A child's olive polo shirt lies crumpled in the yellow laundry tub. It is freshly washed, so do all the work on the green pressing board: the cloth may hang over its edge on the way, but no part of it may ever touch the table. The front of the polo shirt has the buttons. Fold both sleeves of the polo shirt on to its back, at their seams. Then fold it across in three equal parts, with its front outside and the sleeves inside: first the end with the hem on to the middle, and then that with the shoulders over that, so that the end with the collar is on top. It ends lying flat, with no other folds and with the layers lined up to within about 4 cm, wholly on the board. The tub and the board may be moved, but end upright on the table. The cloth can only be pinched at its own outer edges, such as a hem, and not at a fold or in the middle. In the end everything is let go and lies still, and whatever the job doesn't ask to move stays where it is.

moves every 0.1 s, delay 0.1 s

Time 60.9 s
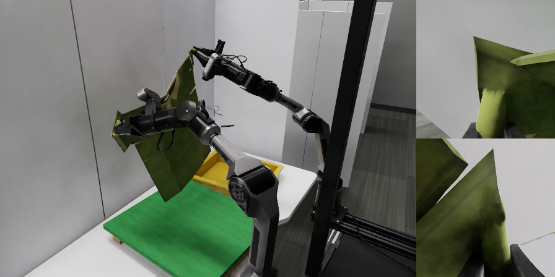C525 R487552541418463543540408497012 L434592468408529526538555575012

R484522514496498498490 L481477509490511510490
R480529516495498496490 L477477510487512512490
R479533517495498495490 L477477512485512513490
R480532517494498496490 L479479514485512514490
R481530516494498497490 L482481514486512514490
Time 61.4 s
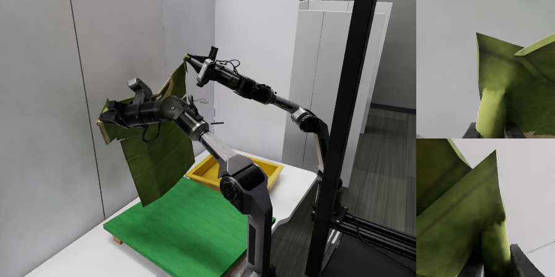C525 R480562546415469543537407505012 L425584470408522532537573558012

R486523512495499498490 L487485513491510511490
R488519511496499498490 L490486512492508511490
R490517510497499498490 L492486511493508510490
R491516510497499499490 L493487511493507510490
R492515509496499499490 L495488510495507509490
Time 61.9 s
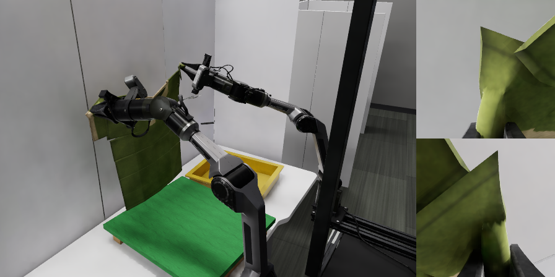C525 R476569549413473542535407512012 L420580472409516538532585542012

R494512506 L497490509498505507490
R495510506498500499490 L498489508498505507490
R496510506497499499490 L498488508497506508490
R495510507497499499490 L497486508495506510490
R495511508497499499490 L497486508495506510490
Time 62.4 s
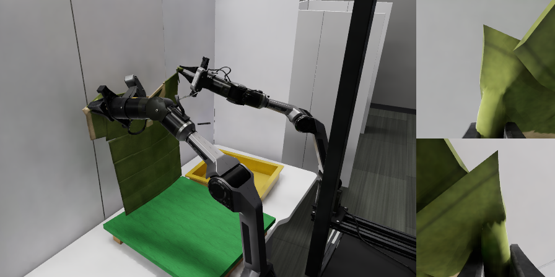C525 R474571550413474541535408516012 L418577473410512541527590533012

R496510507497499499490 L498487507496505508490
R497509506 L499490506499504506490
R498507505 L500492506501504504490
R498505505 L500494505502503503490
R499505505 L501494505502503503490
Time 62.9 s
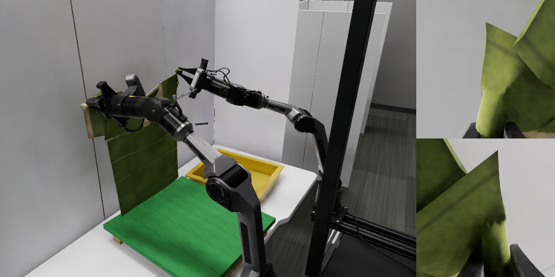C525 R473573551412475541534408518012 L418576474410510543524593527012

R499504505 L501494505503502503490
R499504504 L501494505503502502490
R500503502 L500496504502502501490
R499502501 L500499503
hold
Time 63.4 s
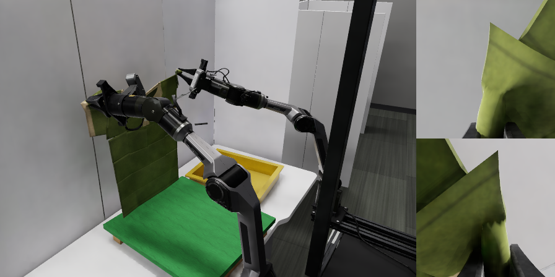C525 R473574552412476541534408518012 L418575475411508545523593529012

hold
hold
hold
hold
hold
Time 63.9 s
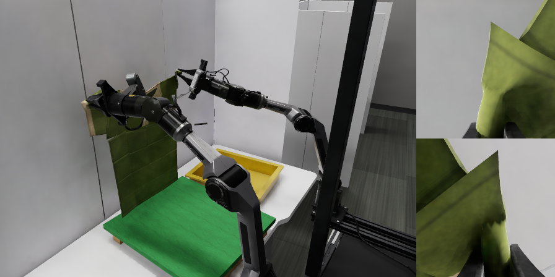C525 R473574552412477541533408519012 L418574475411507545522593529012

hold
hold
hold
hold
hold
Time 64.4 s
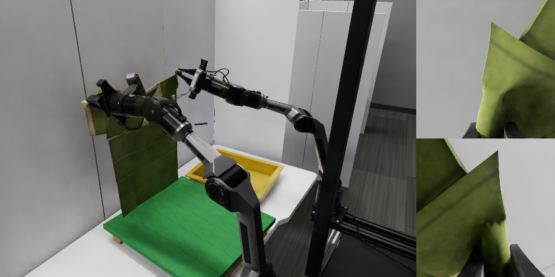C525 R473574552412476541534408518012 L418574475411507546522593529012

hold
hold
hold
hold
hold
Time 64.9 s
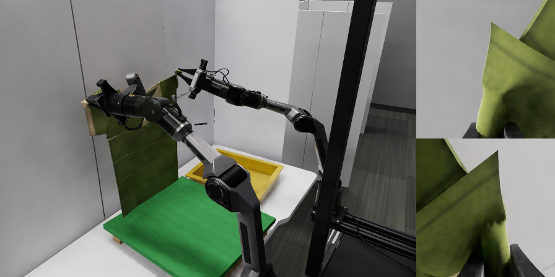C525 R473574552412476541534408518011 L418574475411507546522593529012

hold
hold
hold
hold
hold
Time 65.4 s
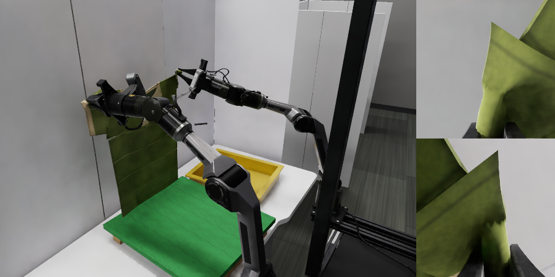C525 R473574552412476541534408518011 L418574475411507546522593529012

hold
hold
hold
hold
hold
hold
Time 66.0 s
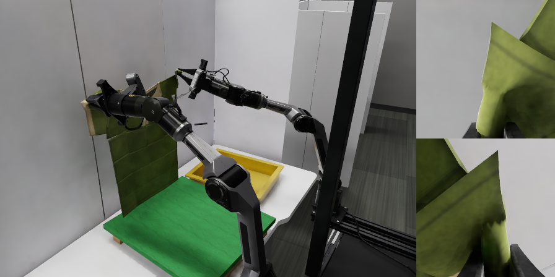C525 R473574552412476541534408518011 L418574475411507546522593529012

hold
hold
hold
hold
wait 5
R488502509501500504490 L488501509502500502490
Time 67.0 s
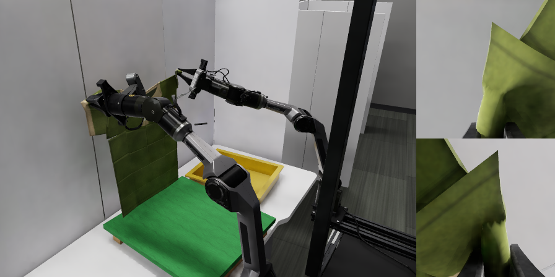C525 R473574552412476541534408518011 L418574475411507546522593529012

R476503517501500507490 L476501517503500504490
R467505523501500509490 L467502523504500505490
R475506517502499506490 L474502518503499504490
R486506508501499502490 L486501510502499503490
R494504502 L495500504
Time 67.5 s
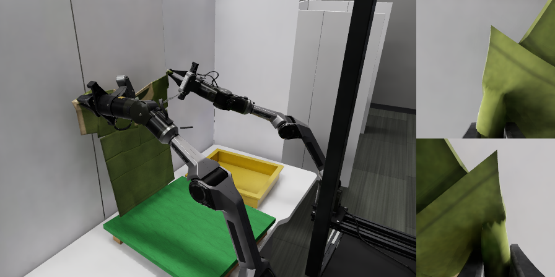C525 R463577560414469542541410518011 L408577483411503545519593532012

R499514499499505495490 L499512500497501496490
R500529499496510490490 L501525499493502490490
R501542499493515489490 L502539500489504487490
R503546497492516490490 L503546499487506486490
R504539496492514494490 L503540498489507489490
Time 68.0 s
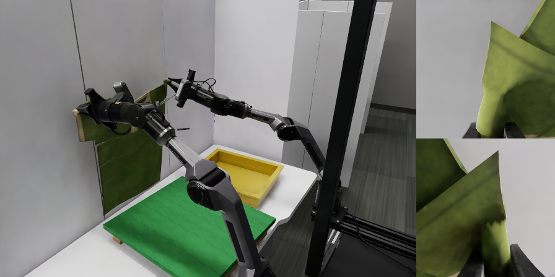C525 R463589560418481553533407518011 L407588483414518547531593522012

R509525494493512493490 L510524493492506492490
R514515490495510491490 L517510489495504495490
R522508484497506489490 L525501484496502496490
R528503480498501489490 L530498481497501497490
R535499476499499490490 L534500477498501497490
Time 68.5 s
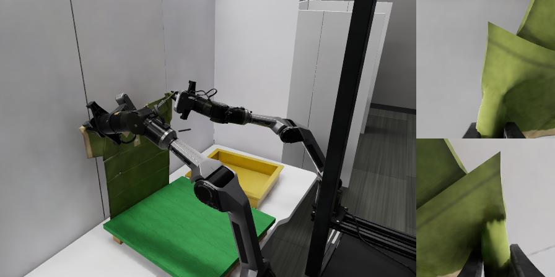C525 R468598556423496564523405521011 L413595478419531550541591511011

R538498474499499491490 L536503475498501497490
R539503473498500490490 L536506474498502497490
R539508473497502489490 L536506475499502499490
R531507480497503491490 L527504481499502500490
R530512482495504490490 L526508483499502500490
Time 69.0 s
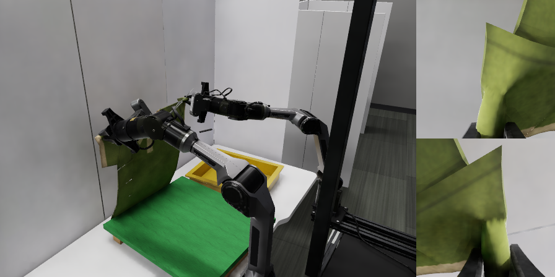C525 R481599546423507564511403524011 L426598469422537550546589507011

R531517481493505488490 L527514482499503500490
R530518481493505488490 L526515483500503500490
R530521481493501488490 L526518483499504500490
R531524481493498488490 L527521482498504499490
R531526480493495489490 L528524481497505498490
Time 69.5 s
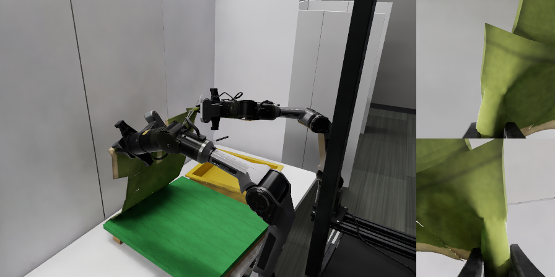C525 R493608538429527565495406534012 L438606460425540552549587502011

R524520484495496492490 L522518486498504498490
R524521484495495492490 L522519486497504498490
R526523483495495491490 L524524485497504497490
R530527481495494490490 L528530482495505495490
R524520485497495492490 L523525487496505496490
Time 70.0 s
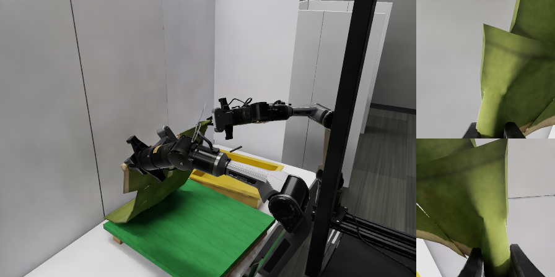C525 R502617532430541558482410540012 L446614454429545554551586496011

R525520484497494493490 L525524486497504496490
R528522483497494493490 L527525484498504495490
R531525480496493492490 L531529482498503494490
R524519483496494494490 L525523487498503495490
R524520483495495493490 L526524487497502494490
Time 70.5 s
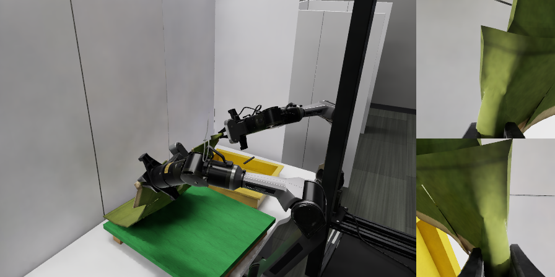C525 R513627525431553549467416543012 L457624446434551555556582490011

R526522482493494492490 L527527485497501493490
R530526479493493490490 L531532482496500492490
R524520484495495492490 L524525487497500493490
R524521484495494492490 L524525487495501493490
R527524484495494490490 L527528485491502492490
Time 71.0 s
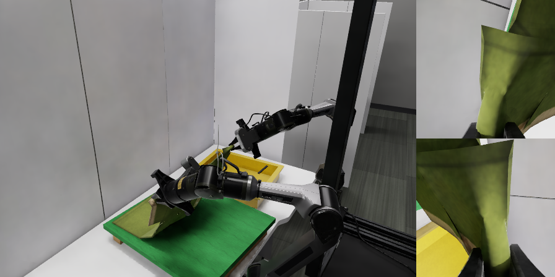C525 R522635518434563540456424548012 L466632440438558553562578487011

R530528481494493488490 L531533482488504490490
R524521484496494491490 L525528485490503491490
R524523485496494491490 L525530485490504491490
R526526485496493490490 L526533484489505491490
R528531482495492488490 L529538482487506490490
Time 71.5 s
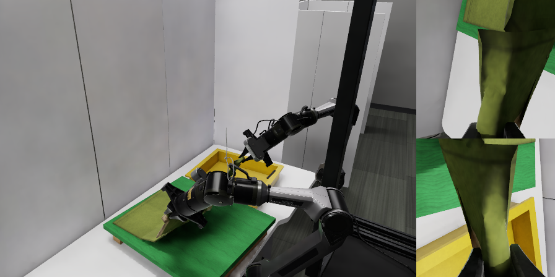C525 R532646511442576530442436550012 L476643433447571546569568475011

R522525484496493491490 L524531486490505492490
R521525484496494490490 L524532486490505491490
R523528483495494489490 L526534484489505491490
R526532481495493488490 L528539482487505489490
R521526484496494491490 L523532485490505491490
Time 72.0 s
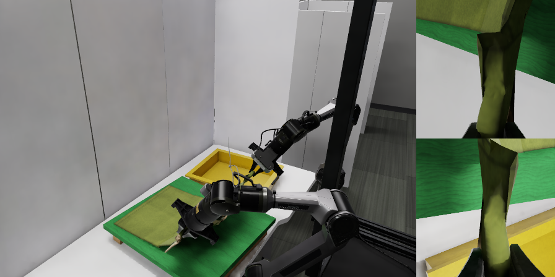C525 R542658505454586521429450550012 L485655427457582538574556463011

R517528486496496489490 L521535487490505490490
R516533487496497487490 L520539488489506489490
R517539487497498485490 L521544488488507488490
R513542491498498484490 L518543490488506488490
R509538495498499485490 L513540492489505488490
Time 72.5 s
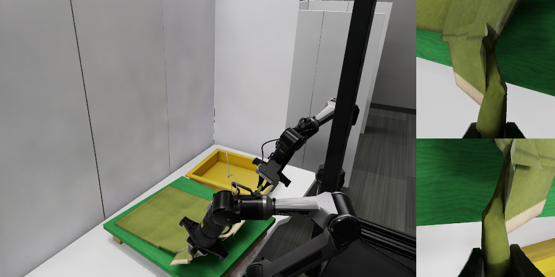C525 R548669500469594514421466550012 L492668423470591528577540451011

R506532497498500487490 L510534493491503490490
R505527498499500490490 L508529494493502492490
R505523499499499492490 L507525495494502493490
R504518499499499493490 L507520496495501494490
R503516500499499492490 L506517497496501495490
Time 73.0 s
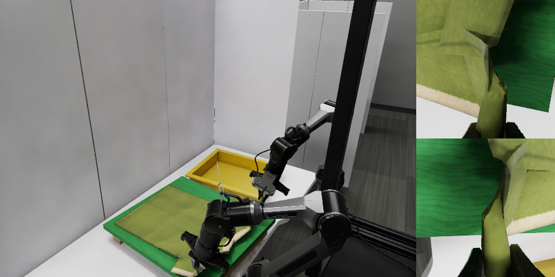C525 R549679499481598511417478552012 L493678421479596520579529446011

R503514501499499491490 L506516498497501497490
R502513501498499491490 L505516498497501498490
R501511500498499490490 L505516498497501498490
R502511500498499490490 L505516497497501498490
R503509501498499491490 L505514497498501498490
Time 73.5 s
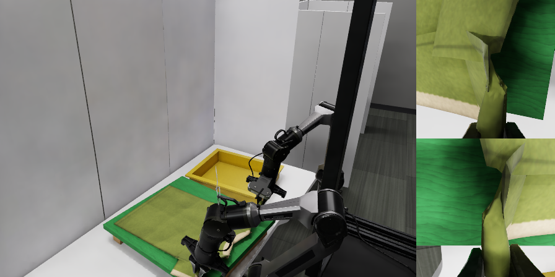C525 R548683499492599508415489552012 L494682421480596519579527445011

R504507501499499494490 L505511498498501498490
R503504501500499496490 L506508498498501498490
R503503500 L506507498498501497490
R503503501 L506507498498501497490
R504503501 L506507498498501497490
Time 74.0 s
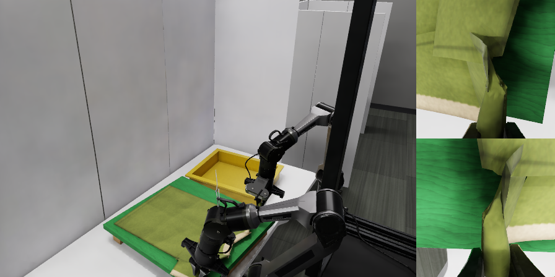C525 R548684499495600506415493552012 L494683421480596518579527445011

R504503501 L505505498
R503502501 L503503498
R503502501 L502502499
R502502501
hold
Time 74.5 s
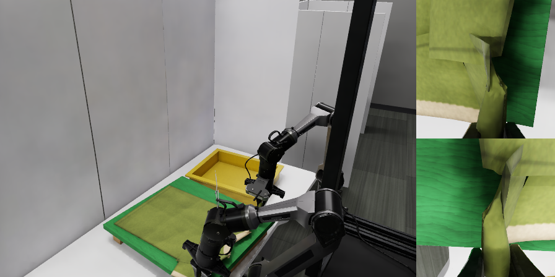C525 R549684499497600507415494552012 L495684420482597517579525444011

hold
hold
hold
hold
hold
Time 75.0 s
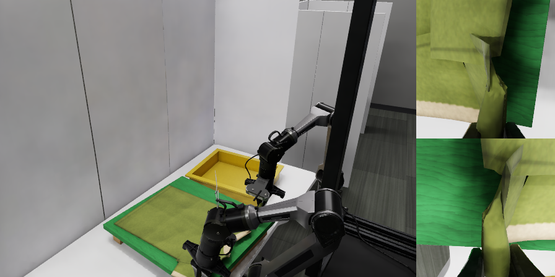C525 R549684499497600507415494552012 L495684420482597517579525444011

hold
hold
hold
hold
R500500499500500500519 L500500500500500500520
R500500499500500500519 L500499500500500500520
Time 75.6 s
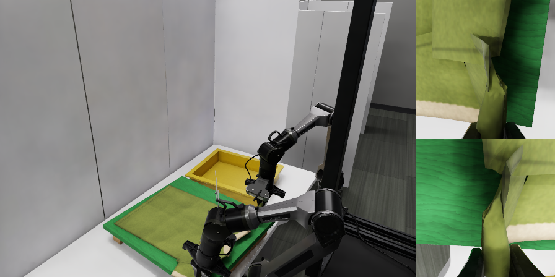C525 R549685499497600507415494552013 L495684420482597517579525444014

R500499500500500500514 L500499500500500500514
R500499500
hold
hold
hold
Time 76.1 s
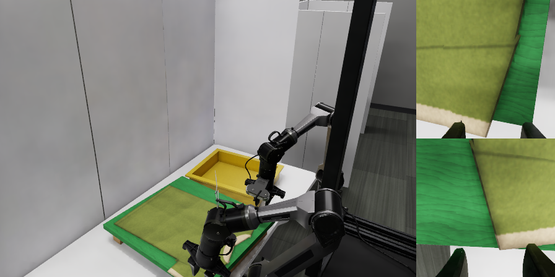C525 R549685499497600507415494552029 L495684420482597517579525444030

R497488502501507502500 L496488502502493499500
R494477504501515504500 L493477504503487498500
R492477505501521506500 L491478504504481498500
R491481506501522508500 L492485504505479498500
R491487507501522510500 L493492503505478499500
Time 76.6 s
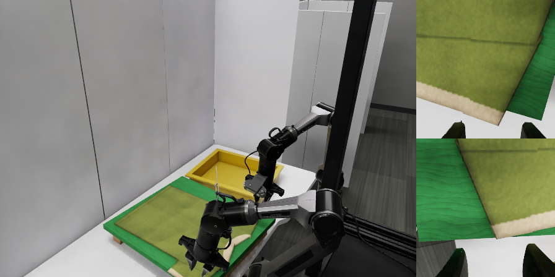C525 R549681500497600508423492564029 L493679421481597517587525457030

R491490507501522510500 L493495503506478499500
R490492507500523511500 L492496504506478499500
R491494507500523511500 L490496505506479500500
R490495507500522511500 L488496506507478500500
R489495506499522511500 L487496505507478500500
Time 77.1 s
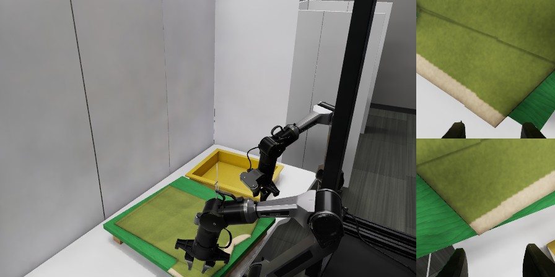C525 R546679503490599513452484586029 L491678422480596518597522490030

R489495506499522511500 L487496505507478500500
R490495506498522511500 L486496506507478500500
R490495506498522511500 L486496507507478500500
R490495506498521512500 L486496506508478501500
R489494506498521512500 L486495506508478501500
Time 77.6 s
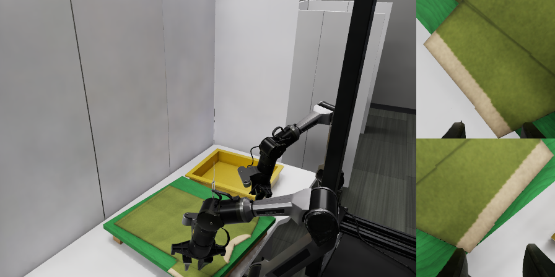C525 R543679505484597516483481597029 L488678424477596519596519521030

R489494506498521512500 L487496506508478500500
R489494506497522512500 L487496506508478500500
R490495506497522512500 L486496506508478500500
R490495506496521512500 L486495507508478500500
R489494506496521512500 L486495507508478500500
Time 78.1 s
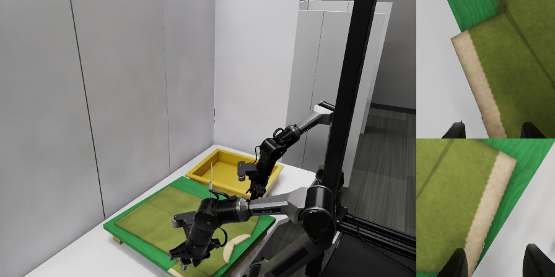C525 R540679508478596520515484597029 L485679425475595520585512550030

R489494506495521512500 L486495506509478500500
R489494506495521512500 L486495506509478500500
R492495505497514509500 L488495505506485501500
R494494504499507507500 L491495504504492502500
R495494503500502505500 L493495503503497503500
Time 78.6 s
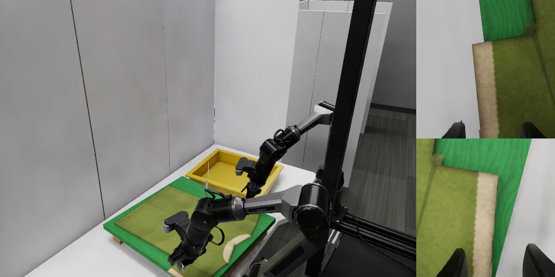C525 R538679509474594521540490591029 L483679426474594520571505570030

R496494502500500504500 L493496502502499503500
R496494501500500504500 L493496502501499503500
R497495502500500503500 L494496502501499503500
R497496501 L495496502
R498498501 L497497502
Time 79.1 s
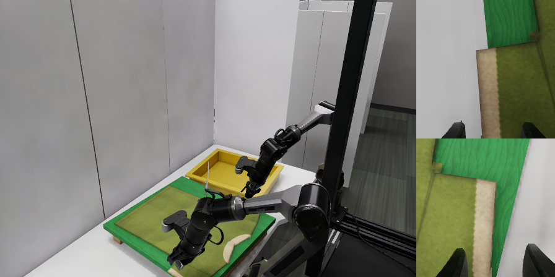C525 R537678509471593521540491591029 L482678426472594521570506571030

R499499500 L498498501
hold
hold
hold
R498510500500502500500 L495514502
R496519500500504500500 L491524504
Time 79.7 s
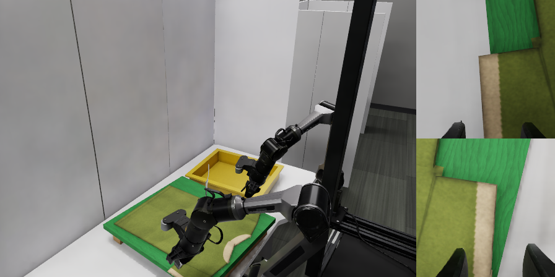C525 R537678509470593521540492591029 L481678427470593521570506571030

R496520500500504500500 L493524504
R496523501500504499500 L496525504
R496523501501504499500 L497523504
R496522502501503499500 L497522503
R497519502501502498500 L499518503
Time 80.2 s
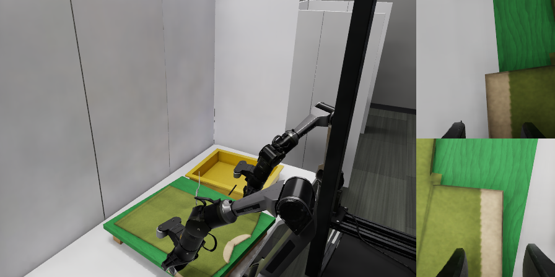C525 R535685510470593523545493589029 L476687428470593520569507572030

R498517502 L500513502
R498515502 L502511501
R498515503 L503510501
R498514503 L503510501
R499514503 L503509501
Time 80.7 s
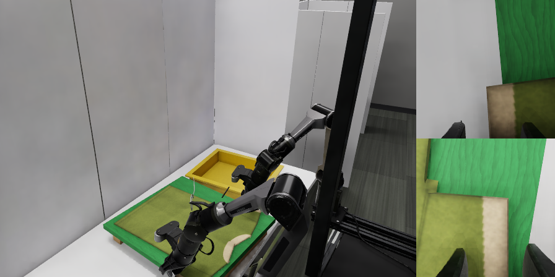C525 R534689510470593523546493588029 L475691429469593521569507572030

R499514503 L503509501
R500512503 L504508500
R500509502 L505506499
R501507501 L506505499
R502507501501501498471 L506505499500501498470
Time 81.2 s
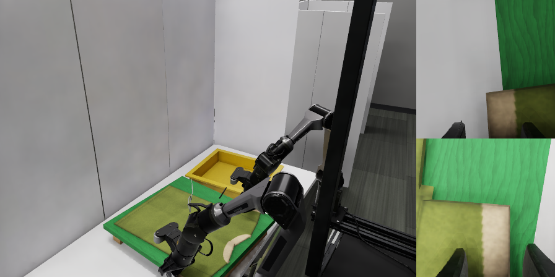C525 R533691511470593523546493588029 L474692430469593521570507571030

R502507501501501498471 L505504499500501498470
R501506501501500498485 L505504499500500498485
R501505501501500499490 L504504499500500498489
R501503501500500499490 L503503498500500499489
R501501500500500500490 L502502499500500499489
